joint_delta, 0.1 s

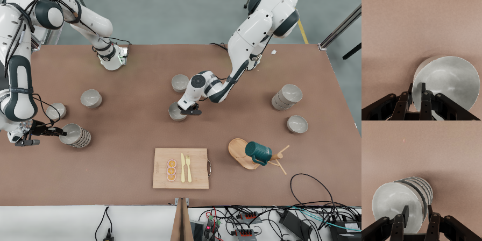R joints -18 29 -3 -97 20 118 -32, 615 -686 142, -4 29 -95, 2 -96 -30, 41. L joints -28 34 -20 -112 11 149 -55, 421 38 41, -1 -15 -99, 2 -99 15, 19. Camera 875 6 1047, -35 0 -94, 0 100 0

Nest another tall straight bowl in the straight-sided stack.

R502495499497499503503501 L495492505499497492501481
